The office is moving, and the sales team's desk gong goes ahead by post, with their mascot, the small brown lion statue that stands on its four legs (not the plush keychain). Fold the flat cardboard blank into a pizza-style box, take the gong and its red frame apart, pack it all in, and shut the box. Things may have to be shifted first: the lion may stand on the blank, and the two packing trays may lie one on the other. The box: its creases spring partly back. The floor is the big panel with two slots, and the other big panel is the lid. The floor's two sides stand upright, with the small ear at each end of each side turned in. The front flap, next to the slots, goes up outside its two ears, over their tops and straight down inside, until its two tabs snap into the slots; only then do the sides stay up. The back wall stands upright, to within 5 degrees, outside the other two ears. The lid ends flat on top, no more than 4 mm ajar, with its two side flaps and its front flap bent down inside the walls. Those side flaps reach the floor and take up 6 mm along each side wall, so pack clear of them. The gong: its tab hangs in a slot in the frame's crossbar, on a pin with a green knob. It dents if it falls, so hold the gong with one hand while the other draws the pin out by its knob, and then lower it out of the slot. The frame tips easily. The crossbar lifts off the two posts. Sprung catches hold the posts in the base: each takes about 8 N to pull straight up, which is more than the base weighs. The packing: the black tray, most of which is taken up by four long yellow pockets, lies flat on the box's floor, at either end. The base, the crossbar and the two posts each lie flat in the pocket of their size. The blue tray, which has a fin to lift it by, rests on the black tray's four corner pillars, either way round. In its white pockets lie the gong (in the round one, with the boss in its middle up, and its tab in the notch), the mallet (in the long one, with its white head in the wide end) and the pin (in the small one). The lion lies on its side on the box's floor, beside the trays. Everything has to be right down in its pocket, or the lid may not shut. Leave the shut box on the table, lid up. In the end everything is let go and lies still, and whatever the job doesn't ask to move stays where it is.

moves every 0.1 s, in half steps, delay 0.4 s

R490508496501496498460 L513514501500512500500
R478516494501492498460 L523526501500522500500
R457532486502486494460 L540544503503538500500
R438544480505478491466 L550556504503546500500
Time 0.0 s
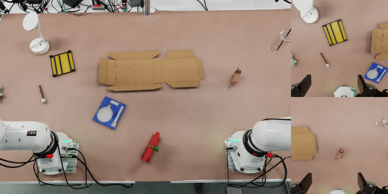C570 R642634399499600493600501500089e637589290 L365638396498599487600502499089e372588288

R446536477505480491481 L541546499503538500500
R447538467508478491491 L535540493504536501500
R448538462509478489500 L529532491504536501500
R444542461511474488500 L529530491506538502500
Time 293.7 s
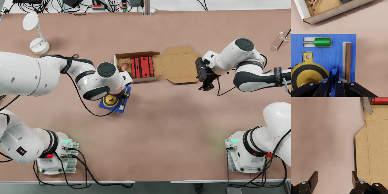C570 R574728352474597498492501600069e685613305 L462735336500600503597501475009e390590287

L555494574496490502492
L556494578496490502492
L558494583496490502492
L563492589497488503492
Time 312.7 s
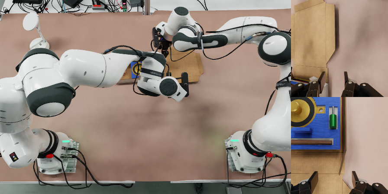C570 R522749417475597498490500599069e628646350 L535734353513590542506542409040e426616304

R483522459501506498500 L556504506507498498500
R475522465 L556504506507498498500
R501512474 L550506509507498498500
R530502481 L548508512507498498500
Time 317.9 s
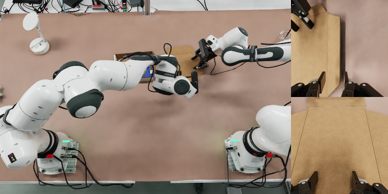C570 R578760404444583496492499600070e685647334 L552751367514587547507547412040e440640309

R501504496
R501506496
R501510496
R501512496
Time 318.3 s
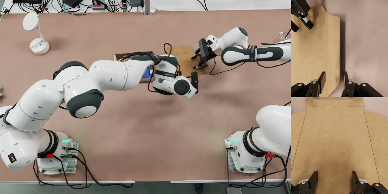C570 R578760405444583496492499600070e685647334 L552751367514587547507547412040e440641309

R501516496
R501518496
R501518496
R501518496
R501518496
R501518496
R501518496
R501518496
R501518496
R501518496
R501518496
R501518496
R501518496
R501518496
R501518496
R501518496 L500510503
R501518496 L499520507
R501518496 L499530510
R501518496 L501538511
R501518496 L503532508
R501518496 L509522505
R501518496 L511512502
R501518496 L511504502
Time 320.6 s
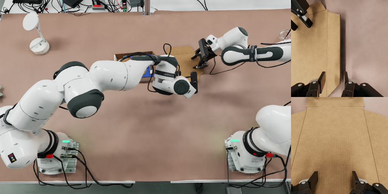C570 R578760405444583496492499600070e685647334 L551752367513587548507547412040e440641309

R501518496 L509502511
R501518496 L505502518
R501518496 L503504527
R501518496 L502506531
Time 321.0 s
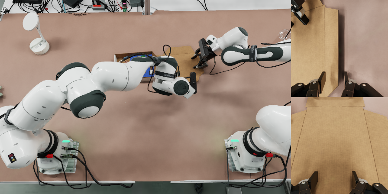C570 R578760405444583496492499600070e685647334 L550756368512587548507547412040e440644310

R501518496 L503502527
R501518496 L503498521
R501518493 L503494518
R501518493 L501488520
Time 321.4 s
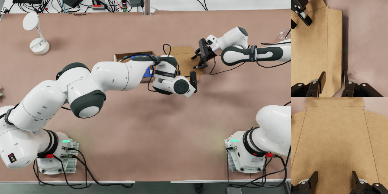C570 R578760405444583496492499600070e685647334 L551755370512587549508548413040e441644310

R501518493 L500484527492502501500
R501518493 L499482531487502499500
R501518493 L497482534482502500500
R501518493 L494482534477500499500
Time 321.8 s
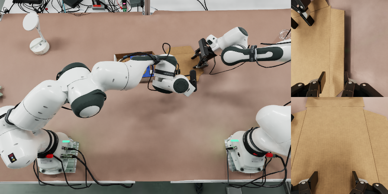C570 R578760405444583497492499600070e685647334 L551755372513586549508548413040e440645310

R501518493 L491490532472500499500
R501518493 L492498527469500499500
R501518493 L493504523464500498500
R501518493 L494508522462502498500
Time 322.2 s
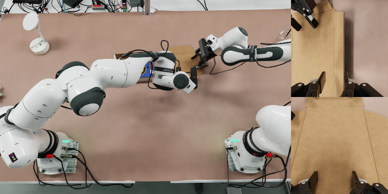C570 R578760405444583497492499600070e685647334 L552752375514588546508545411040e439645312

R501518493 L496510520460502497500
R501518493 L497510521460502497500
R501518493 L499510523460502497500
R501518493 L502512523461502495500
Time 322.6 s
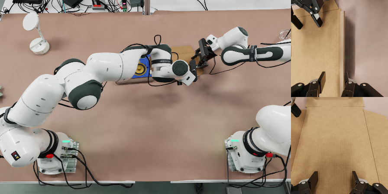C570 R578760405444583497492499600070e685647334 L551750378514592535508534406040e437646317

R501518493 L504512522464502495500
R501518493 L506512521468500494500
R501518493 L507510514477500493500
R501518493 L508506509484502494500
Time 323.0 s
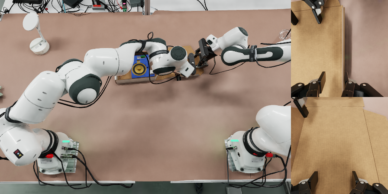C570 R578760405444583497492499600070e685647334 L549751381514597520508519402040e435652322

R501518493 L508506497487502494500
R501518493 L508506485488502495500
R501518493 L507506480488504495500
R501518493 L508504475488504495500
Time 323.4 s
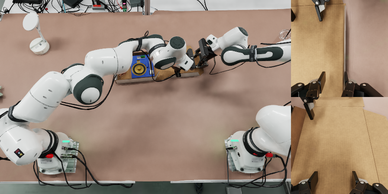C570 R578760405444583497492499600070e685647334 L549752384514599509509508401040e435659324

R501518493 L509504471487504494500
R501518493 L511502467487504494500
R501518493 L510502464487504494500
R501518493 L508502467487502494500
